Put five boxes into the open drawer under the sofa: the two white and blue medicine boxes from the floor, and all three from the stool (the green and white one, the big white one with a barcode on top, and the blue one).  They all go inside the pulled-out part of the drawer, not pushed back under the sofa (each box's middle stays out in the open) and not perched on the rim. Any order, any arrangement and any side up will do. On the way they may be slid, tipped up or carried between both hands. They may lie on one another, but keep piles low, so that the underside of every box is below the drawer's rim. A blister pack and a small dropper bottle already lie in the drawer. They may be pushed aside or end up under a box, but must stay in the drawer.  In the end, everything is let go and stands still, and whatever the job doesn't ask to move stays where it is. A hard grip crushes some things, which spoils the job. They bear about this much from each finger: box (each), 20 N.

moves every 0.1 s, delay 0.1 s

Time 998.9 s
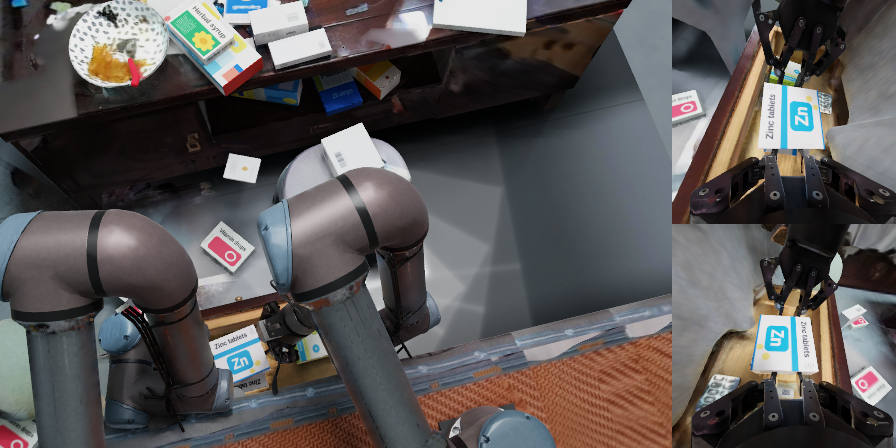C572 R459875300452586483460496592033 L433875288537593492540477411032

R495510499 L496509498
R495510499 L496509498
R496509499 L497509498
R496508499 L497508499
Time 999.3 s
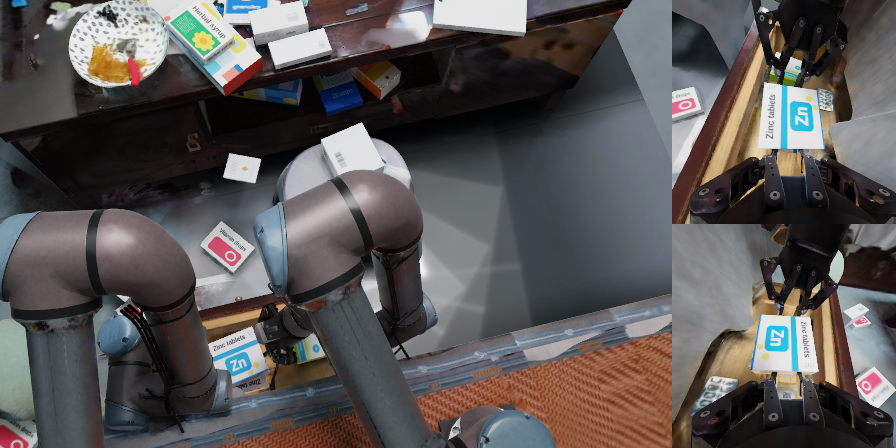C572 R458877299452586483460496592033 L431877287537593492540477411032

R496508499 L498507499
R496507500 L498507499
R497506500 L498506499
R497506500 L498505500
